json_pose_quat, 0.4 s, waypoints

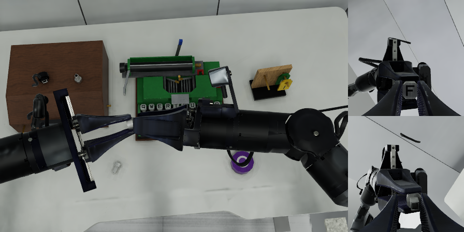R 214 12 445, 17 98 -7, 50 -14 -85, 20. L 214 44 438, 29 -95 -13, 86 20 47, 14. Camera 23 -17 946, 37 -2 -93, -7 -100 0
{"right": {"position": [0.214, 0.012, 0.445], "rotation": [0.641, -0.718, -0.136, -0.237], "gripper": 0.020}, "left": {"position": [0.214, 0.044, 0.438], "rotation": [0.612, 0.581, 0.475, -0.250], "gripper": 0.014}}

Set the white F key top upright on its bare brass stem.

{"right": {"position": [0.213, -0.012, 0.447], "rotation": [0.640, -0.718, -0.135, -0.239], "gripper": 0.021}, "left": {"position": [0.216, 0.058, 0.427], "rotation": [0.603, 0.601, 0.466, -0.241], "gripper": 0.000}}
